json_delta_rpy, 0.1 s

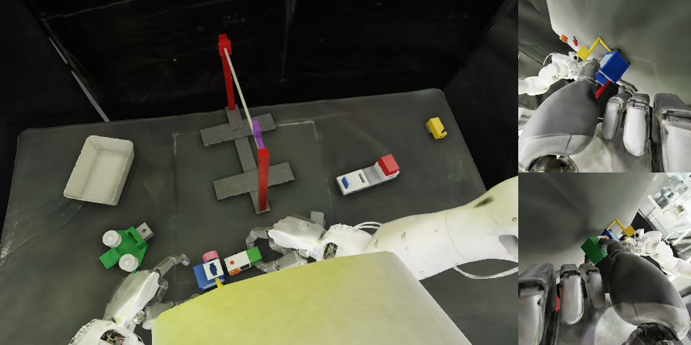R 315 14 41, -16 69 -70, -98 -19 3, 25, tips -49 -79 197, -46 -113 198, -27 -77 97, -7 -79 92, 11 -86 82. L 284 165 54, 14 -69 -71, 98 20 0, 63, tips -56 58 198, -56 132 198, -27 78 98, -5 80 94, 13 86 84. Camera 171 32 800, 41 -7 -91, -17 -99 0

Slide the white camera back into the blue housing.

{"right": {"position": {"x": -0.2, "y": 0.1, "z": -1.6}, "grip": 0.00}, "left": {"position": {"x": -1.1, "y": 0.6, "z": -0.9}, "rotation": {"roll": 0.0, "pitch": 0.2, "yaw": 0.1}, "grip": 0.66}}
